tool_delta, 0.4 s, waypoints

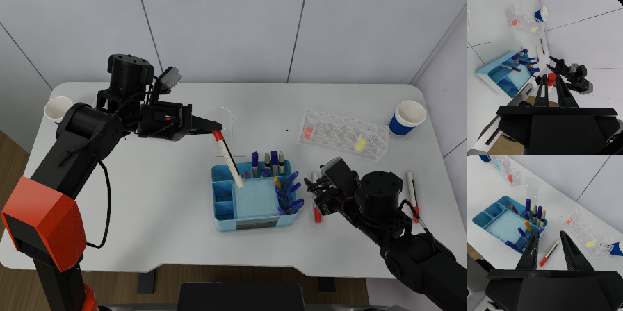R 170 659 283, -46 47 76, 79 -18 59, 38. L -43 554 337, 90 41 14, 43 -87 -23, 15. Camera 853, -1 89 45, 100 1 0

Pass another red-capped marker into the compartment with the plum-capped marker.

R462518519486461532501 L520495516522511540485
